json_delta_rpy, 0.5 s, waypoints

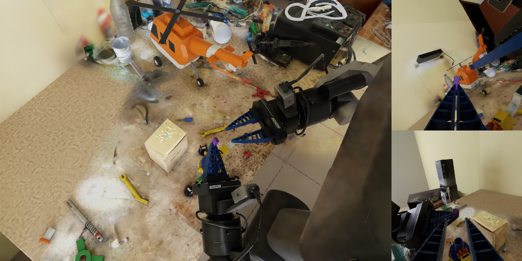R 234 -55 231, 58 81 -4, 80 -58 -11, 30. L 257 -4 211, 60 -73 32, -57 -67 -48, 2. Camera 156 215 733, 27 -40 -88, -82 -57 0

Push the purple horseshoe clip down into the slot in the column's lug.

{"right": {"position": {"x": 5.9, "y": 5.1, "z": 0.1}, "rotation": {"roll": 0.0, "pitch": -0.1, "yaw": -0.1}, "grip": 0.31}, "left": {"position": {"x": 1.3, "y": -5.4, "z": 3.8}, "rotation": {"roll": -1.5, "pitch": -0.3, "yaw": 0.5}, "grip": 0.00}}
